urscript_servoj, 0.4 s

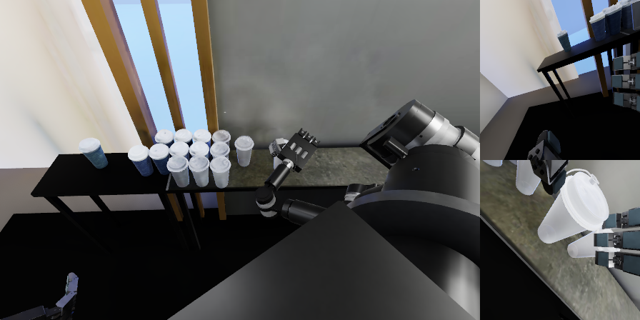R joints 106 -67 -108 -56 105 -96 -55, 513 -581 182, 42 -1 -91, 29 95 12, 78, tips -109 -50 141, -140 -149 135, -106 -159 139, -81 -178 131. L joints -76 -67 -141 85 -68 -109 -2, 480 412 94, 89 31 -34, 32 -95 -3, 114, tips -112 41 144, -162 176 129, -136 197 130, -109 215 121. Torso joints 119. Base. Head -34 47. Camera 29 -37 880, 57 -38 -73, -55 -84 0
servoj([1.8519, -1.1625, -1.8827, -0.9797, 1.8352, -1.6728, -0.9533]) # right
rq_move(80) # right
set_thumb([-0.109, -0.050, 0.141]) # right
set_index([-0.140, -0.149, 0.135]) # right
set_middle([-0.106, -0.159, 0.139]) # right
set_ring([-0.081, -0.178, 0.131]) # right
servoj([-1.3284, -1.1692, -2.4645, 1.4859, -1.1849, -1.9024, -0.0374]) # left
rq_move(0) # left
set_thumb([-0.112, 0.041, 0.144]) # left
set_index([-0.162, 0.176, 0.129]) # left
set_middle([-0.136, 0.197, 0.130]) # left
set_ring([-0.109, 0.215, 0.121]) # left
set_torso([0.119])
set_base([0.000, 0.000, 0.0000])
set_head([-0.5989, 0.8139])

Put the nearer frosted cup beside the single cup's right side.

servoj([1.5035, -1.0009, -1.8361, -1.2777, 1.9155, -1.6195, -0.8665]) # right
rq_move(81) # right
set_thumb([-0.110, -0.050, 0.141]) # right
set_middle([-0.107, -0.159, 0.139]) # right
set_middle([-0.135, 0.196, 0.130]) # left
set_ring([-0.109, 0.215, 0.122]) # left
set_base([0.000, 0.000, 0.0001])
set_head([-0.5962, 0.8139])
